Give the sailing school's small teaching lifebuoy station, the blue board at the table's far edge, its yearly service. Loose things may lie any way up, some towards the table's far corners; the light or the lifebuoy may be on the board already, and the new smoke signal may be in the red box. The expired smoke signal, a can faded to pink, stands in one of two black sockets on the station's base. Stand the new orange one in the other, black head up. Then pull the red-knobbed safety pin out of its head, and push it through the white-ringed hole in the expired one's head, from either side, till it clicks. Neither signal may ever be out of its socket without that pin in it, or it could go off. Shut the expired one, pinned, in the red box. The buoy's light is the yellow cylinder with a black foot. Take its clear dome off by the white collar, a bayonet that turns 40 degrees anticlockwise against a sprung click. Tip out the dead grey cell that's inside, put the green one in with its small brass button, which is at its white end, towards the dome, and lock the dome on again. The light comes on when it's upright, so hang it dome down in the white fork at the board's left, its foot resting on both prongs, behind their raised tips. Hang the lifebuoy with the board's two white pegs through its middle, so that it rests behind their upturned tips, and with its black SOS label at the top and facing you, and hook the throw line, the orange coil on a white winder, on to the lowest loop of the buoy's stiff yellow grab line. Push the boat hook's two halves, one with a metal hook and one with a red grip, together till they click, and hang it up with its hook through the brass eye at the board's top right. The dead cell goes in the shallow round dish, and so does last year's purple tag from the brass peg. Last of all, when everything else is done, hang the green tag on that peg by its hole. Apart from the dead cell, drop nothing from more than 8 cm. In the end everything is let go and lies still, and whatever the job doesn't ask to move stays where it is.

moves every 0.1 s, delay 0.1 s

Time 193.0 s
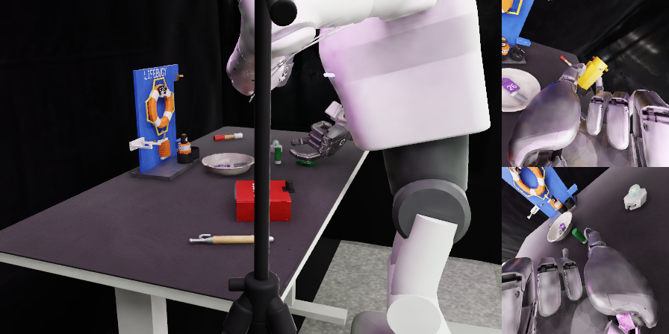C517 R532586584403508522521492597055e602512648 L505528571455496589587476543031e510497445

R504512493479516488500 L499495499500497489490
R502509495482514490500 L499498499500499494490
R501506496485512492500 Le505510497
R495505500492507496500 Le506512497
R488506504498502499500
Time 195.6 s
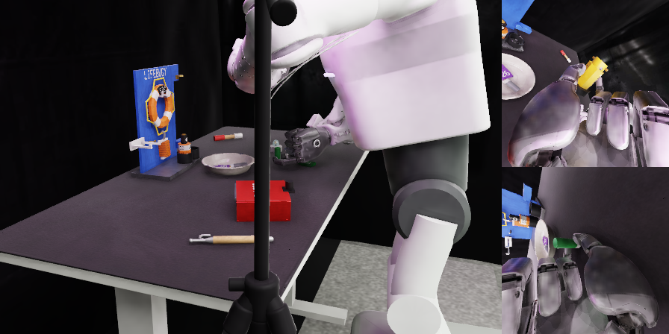C517 R519595587417534544552516584013e603523642 L504526571453501588583467545031e512500443

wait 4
R500487500501500501490
R500474500502499502490
R493465502509496509490
R486460504516493516490
R481459507519492519490e501492504
R477458510521493521490e499493504
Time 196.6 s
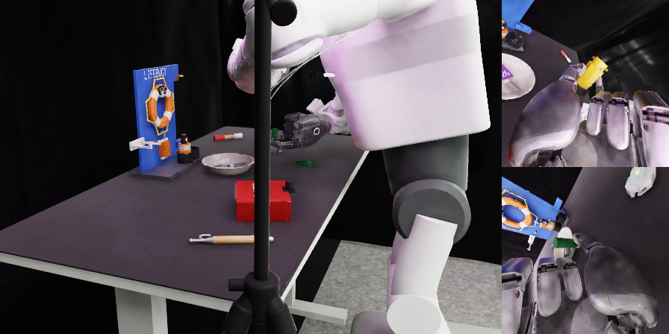C517 R513576588409505540540508591013e603518645 L504526571453501588583467545031e512500443

R476459511521494520490
R475458510521494520490
R478459509522495520490
R479461508522496519490
R481462505523496519490
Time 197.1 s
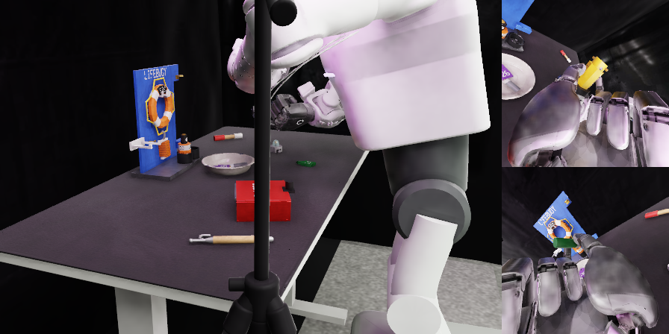C517 R501554593413456522532483593013e600514647 L504526571453501588583467545031e512500443

R484462503523496519490
R487464500523496519490
R488466498523497519490
R490467496522497520490
R493468494522497520490
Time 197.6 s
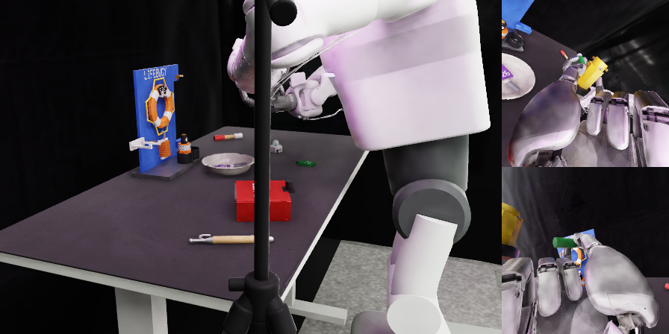C517 R494534593435424489538456581013e595510648 L504526571453501588583467545031e512500443

R495470492522497520490
R496472490522496520490
R498474488521496521490
R499475487521497522490
R500477485520496522490
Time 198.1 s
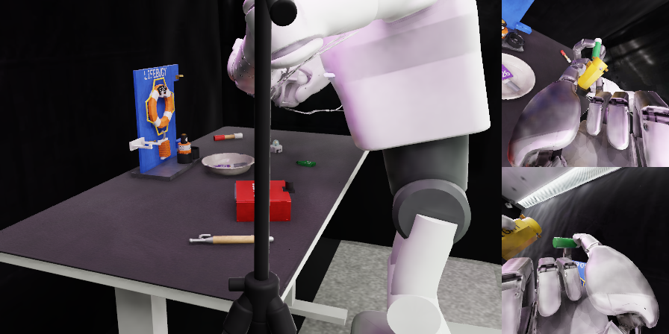C517 R492519587470418451554443563013e590508648 L504526571453501588583467545031e512500443

R501479484519496522490
R502481483517496522490
R502482482516495522490
R503484482512496520490
R503486483507496518490
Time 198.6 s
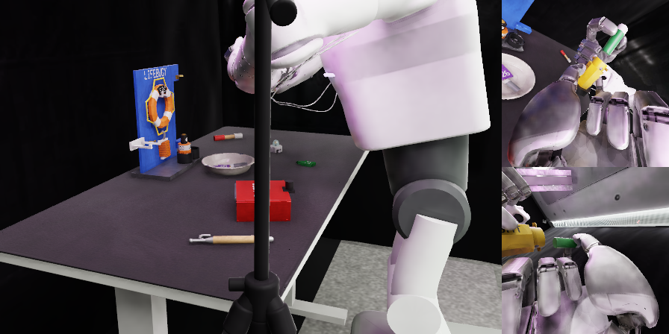C517 R493509578507433426572452551013e584507647 L504526571453501588583467545031e512500443

R505499488503498511490
R507510493501499504490
R504508497
R501502499
hold
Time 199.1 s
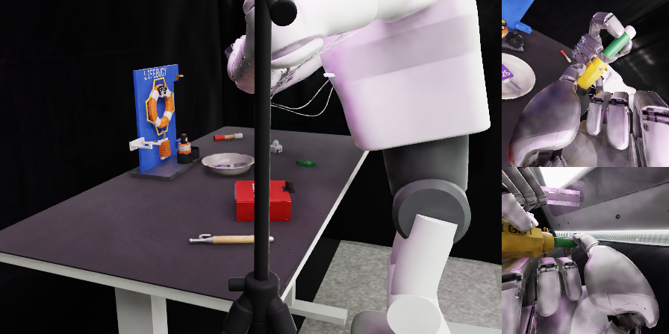C517 R495510574516436425575458551013e581509645 L504526571453501588583467545031e512500443

hold
R501501501499497498490
R502503503499493497490
R501503503500493498490
R500502502500494498490
R500501501500497499490
